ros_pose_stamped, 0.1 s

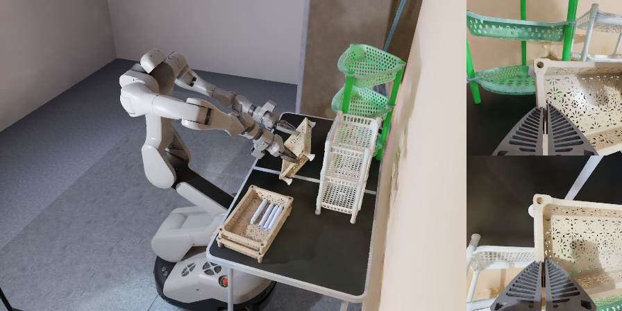R 615 118 148, 67 37 -64, -37 92 15, 3. L 549 398 124, 96 -12 -25, -10 -99 7, 4. Camera 886 -1462 1253, -28 77 -56, 94 34 0
right_pose: {position: {x: 0.6150, y: 0.1181, z: 0.1477}, orientation: {x: -0.141, y: 0.894, z: 0.146, w: 0.400}}
right_gripper: {position: 0.0027}
left_pose: {position: {x: 0.5493, y: 0.3976, z: 0.1244}, orientation: {x: 0.792, y: -0.020, z: 0.608, w: 0.058}}
left_gripper: {position: 0.0045}

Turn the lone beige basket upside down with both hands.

right_pose: {position: {x: 0.6234, y: 0.1252, z: 0.1513}, orientation: {x: -0.168, y: 0.855, z: 0.168, w: 0.460}}
right_gripper: {position: 0.0000}
left_pose: {position: {x: 0.5456, y: 0.4015, z: 0.1255}, orientation: {x: 0.743, y: -0.005, z: 0.669, w: 0.024}}
left_gripper: {position: 0.0015}
